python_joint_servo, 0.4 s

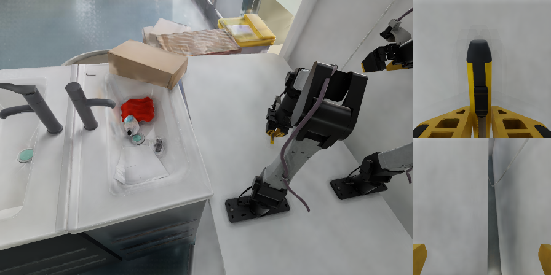R joints -13 78 96 -83 -5 -12, 279 -243 293, 44 -1 -90, 1 -100 2, 94. L joints -31 96 61 -57 0 -5, 238 53 49, -1 2 -100, -43 -90 -1, 13. Camera -166 470 652, 56 -22 -80, -22 -97 11
right.servo_j([-0.222, 1.358, 1.683, -1.448, -0.080, -0.209])
right.gripper.move(0.094)
left.servo_j([-0.542, 1.671, 1.065, -0.990, 0.002, -0.089])
left.gripper.move(0.013)

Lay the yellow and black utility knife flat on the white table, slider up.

left.servo_j([-0.542, 1.685, 1.041, -0.953, 0.004, -0.090])
left.gripper.move(0.000)
